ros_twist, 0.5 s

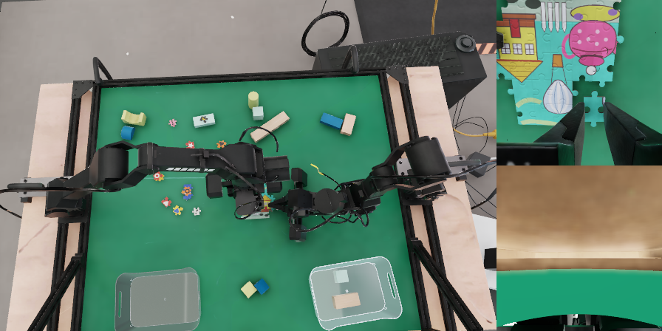R -25 -74 10, 10 90 -43, -99 12 0, 0. L 22 0 26, 1 0 -100, -4 100 0, 13. Camera -204 -12 971, 29 0 -96, -5 -100 -1

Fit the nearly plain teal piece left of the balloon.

right_twist: {linear: {x: 0.001, y: -0.001, z: -0.001}, angular: {x: 0.00, y: 0.00, z: 0.00}}
right_gripper: {position: 0.000}
left_twist: {linear: {x: -0.009, y: -0.013, z: -0.005}, angular: {x: 0.01, y: 0.00, z: -0.03}}
left_gripper: {position: 0.008}
